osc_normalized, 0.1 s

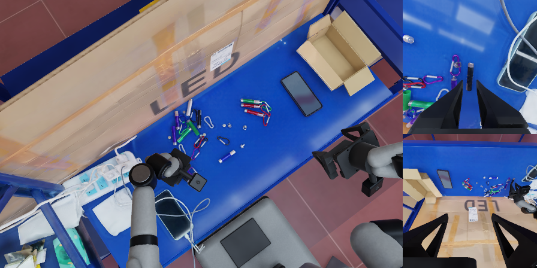R 269 -246 326, 54 1 -84, -2 100 0, 89. L 455 81 31, -20 -6 -98, -36 93 1, 26. Camera 316 97 1102, 19 -13 -97, -58 -82 0

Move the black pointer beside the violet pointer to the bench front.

[0.000, 0.000, 0.000, 0.000, 0.000, 0.000, -0.97, -0.002, 0.001, -0.008, 0.000, 0.000, 0.000, 0.42]
